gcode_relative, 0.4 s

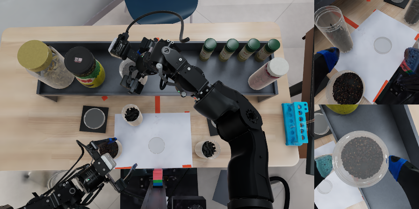R 391 67 231, 21 45 -87, 90 -43 0, 78. L 148 100 157, 54 -69 -49, -79 -62 -1, 94. Camera 153 -7 848, 20 0 -98, -3 -100 -1

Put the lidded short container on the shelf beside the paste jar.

T1 G91 G1 X1.9 Y14.2 Z-12.4 A0.0 B-0.1 C-0.2 S64.0
T2 G91 G1 X1.0 Y-1.1 Z1.2 A-0.1 B-0.3 C-0.1 S94.6
